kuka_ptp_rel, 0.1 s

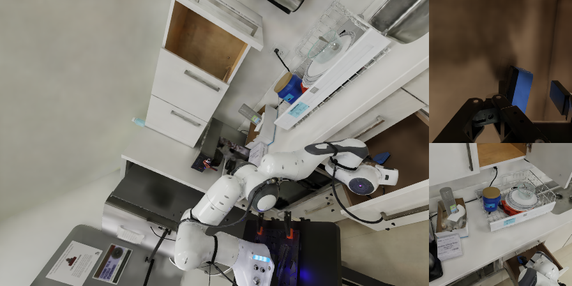R joints -44 97 13 -63 97 151 -68, 576 -283 -301, 71 21 -67, 65 18 74, 55. Camera -12 -768 574, 50 85 -16, 30 -35 -89

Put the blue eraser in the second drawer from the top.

PTP_REL {A1 -1.14, A2 -2.38, A3 0.16, A4 -3.60, A5 0.79, A6 0.45, A7 -1.69}
GRIP(60.2)
